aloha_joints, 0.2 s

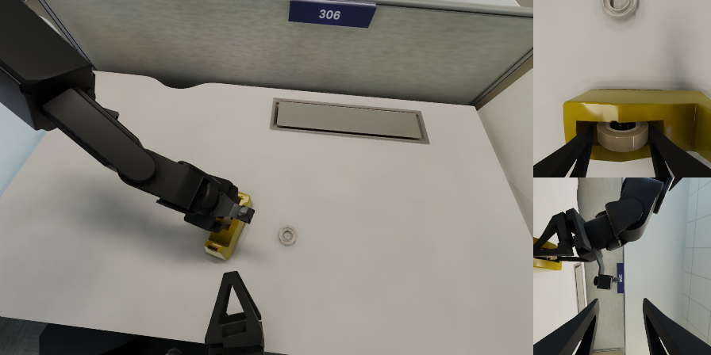R joints -27 22 50 -91 54 -1 -29, 414 64 196, 24 97 7, -2 -7 100, 43. L joints 69 -45 -107 98 66 18 -46, 443 211 66, 33 -10 -94, -70 -69 -17, 52. Camera 452 38 549, 20 40 -89, 91 -41 2
[1.203, -0.788, -1.865, 1.717, 1.155, 0.311, -0.808, 0.52, -0.474, 0.376, 0.878, -1.587, 0.943, -0.011, -0.502, 0.43]

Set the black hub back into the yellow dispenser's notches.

[1.249, -0.811, -1.851, 1.776, 1.162, 0.317, -0.855, 0.67, -0.474, 0.376, 0.878, -1.587, 0.943, -0.011, -0.502, 0.44]
